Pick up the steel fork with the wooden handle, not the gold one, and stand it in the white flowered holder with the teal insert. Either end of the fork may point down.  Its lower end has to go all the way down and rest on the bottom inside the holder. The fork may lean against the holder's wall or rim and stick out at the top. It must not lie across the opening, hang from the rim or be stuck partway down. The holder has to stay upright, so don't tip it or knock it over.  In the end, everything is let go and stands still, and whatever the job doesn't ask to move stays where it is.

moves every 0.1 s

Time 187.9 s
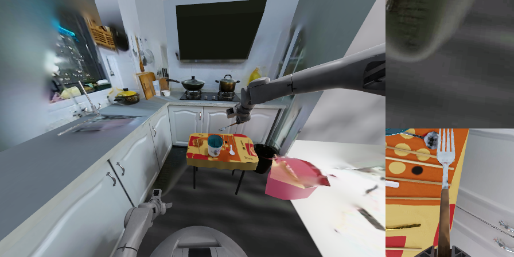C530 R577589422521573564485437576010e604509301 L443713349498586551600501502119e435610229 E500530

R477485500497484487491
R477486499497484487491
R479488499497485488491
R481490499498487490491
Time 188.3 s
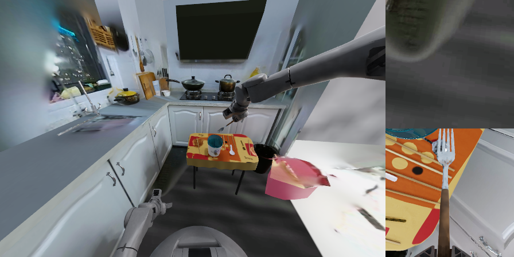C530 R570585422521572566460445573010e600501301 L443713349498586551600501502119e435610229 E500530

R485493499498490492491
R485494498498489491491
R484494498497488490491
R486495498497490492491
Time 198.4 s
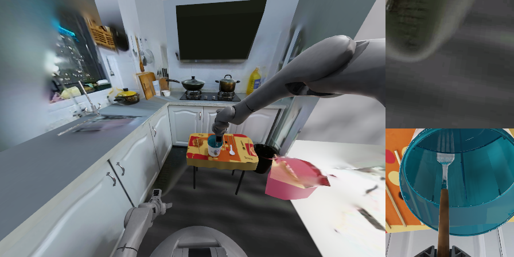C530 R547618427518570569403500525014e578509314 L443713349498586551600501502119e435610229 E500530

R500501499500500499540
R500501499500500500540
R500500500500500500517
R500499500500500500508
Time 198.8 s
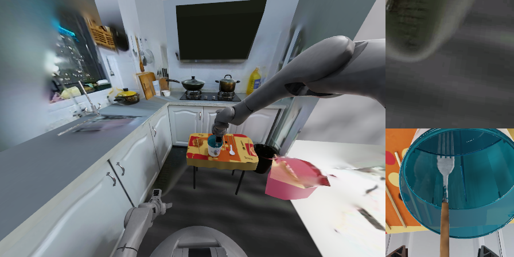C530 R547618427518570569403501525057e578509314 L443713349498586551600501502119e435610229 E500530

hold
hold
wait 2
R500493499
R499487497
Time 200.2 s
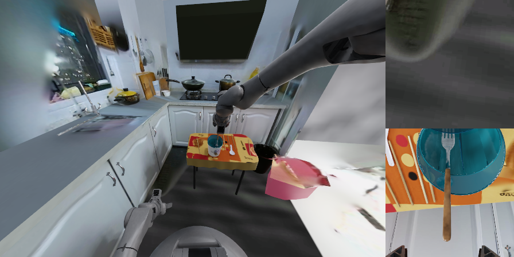C530 R545596418519569570403501525057e582491306 L443713349498586551600501502119e435610229 E500530

R498499499
R498499499
R498498499
R498498500
R498499500
R498499499
R498499500
R498499500
R498499499
R498499500
R498499500
R498499500
R498499500
R498499500
R498499499
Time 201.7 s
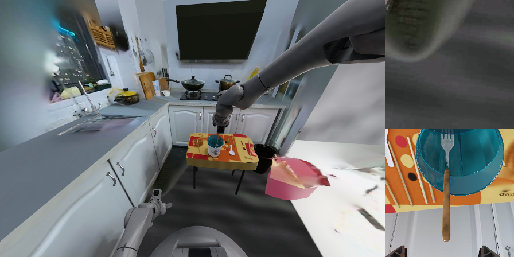C530 R545596417519570569403501525057e582491306 L443713349498586551600501502119e435610229 E500530

hold
hold
hold
hold
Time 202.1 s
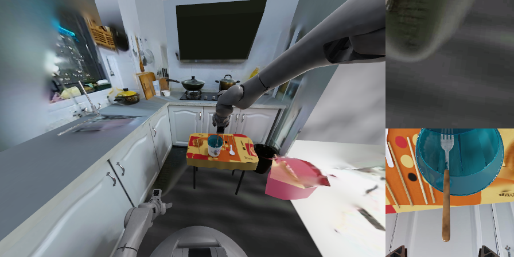C530 R545596417519570569403501525057e582491306 L443713349498586551600501502119e435610229 E500530

hold
hold
hold
hold
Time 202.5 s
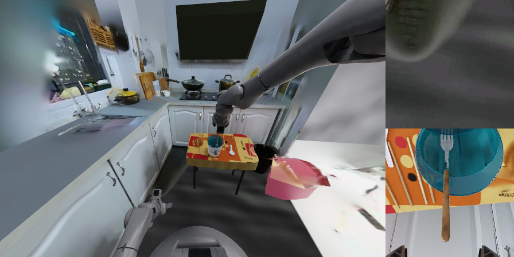C530 R545595417519570569403501525057e582491306 L443713349498586551600501502119e435610229 E500530

hold
hold
hold
hold
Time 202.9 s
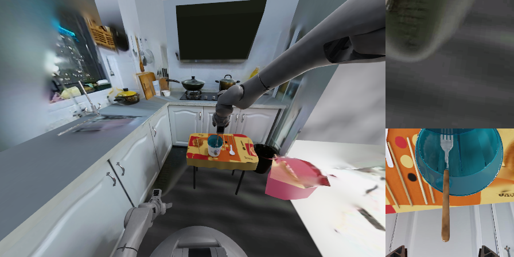C530 R545595417518570569403501525057e582491306 L443713349498586551600501502119e435610229 E500530

done
